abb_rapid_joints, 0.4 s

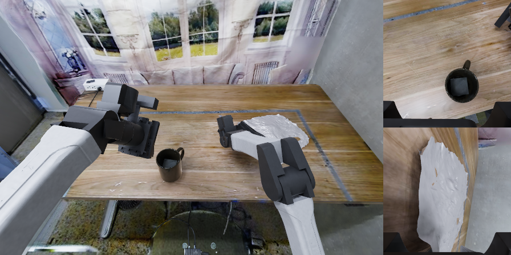R joints 15 146 106 -13 61 -40, 542 -269 35, 51 -77 -39, 20 -33 92, 39. L joints -12 88 86 -54 2 3, 350 170 215, 55 -15 -82, -27 -96 0, 43. Camera 41 21 657, 68 2 -73, 1 -100 -2
T_ROB_R: MoveAbsJ [15.3,145.9,105.7,-12.9,60.9,-40.1], vmax, fine, tool0;
T_ROB_R: g_MoveTo 39.4;
T_ROB_L: MoveAbsJ [-12.4,88.2,86.4,-53.8,1.8,2.9], vmax, fine, tool0;
T_ROB_L: g_MoveTo 43.4;

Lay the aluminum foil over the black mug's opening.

T_ROB_R: MoveAbsJ [15.2,146.1,105.8,-11.9,59.0,-41.3], vmax, fine, tool0;
T_ROB_R: g_MoveTo 39.8;
T_ROB_L: g_MoveTo 47.5;
